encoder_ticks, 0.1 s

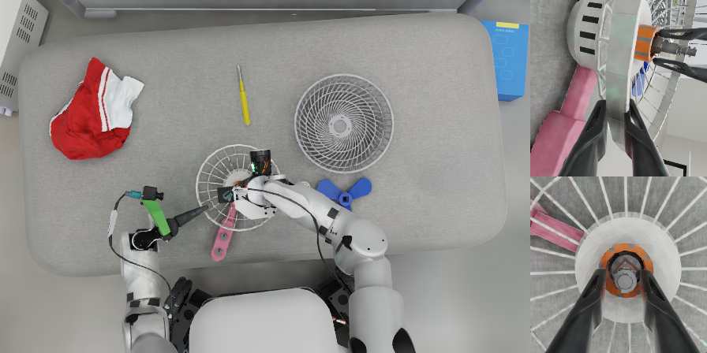R joints -58 -13 68 24 36 34 45, 292 23 77, 10 48 -87, 99 -2 10, 20. L joints -15 18 -4 22 -88 -13 65, 261 115 63, 35 -87 -36, 6 -36 93, 11. Camera 259 -16 1167, 5 -1 -100, -12 -99 1
1391,1896,2819,2326,2459,2440,2557,20,1878,2253,1997,2293,1051,1901,2786,11

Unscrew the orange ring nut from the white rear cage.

1391,1895,2821,2325,2460,2439,2558,21,1878,2253,1997,2293,1051,1901,2786,2
